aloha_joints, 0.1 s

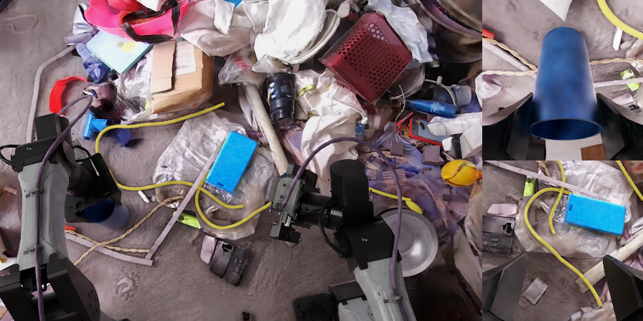R joints 2 51 41 -36 -47 -48, 229 -117 168, 45 75 -49, 89 -42 16, 86. L joints 5 105 85 -73 3 -15, 294 241 100, -4 -5 -100, 35 -94 3, 67. Camera 60 -18 1040, 29 -5 -96, -18 -98 0
[0.094, 1.827, 1.481, -1.265, 0.049, -0.261, 0.76, 0.029, 0.889, 0.714, -0.633, -0.825, -0.846, 0.99]

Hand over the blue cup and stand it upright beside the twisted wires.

[0.108, 1.822, 1.465, -1.246, 0.032, -0.265, 0.60, 0.029, 0.889, 0.714, -0.633, -0.825, -0.847, 1.00]
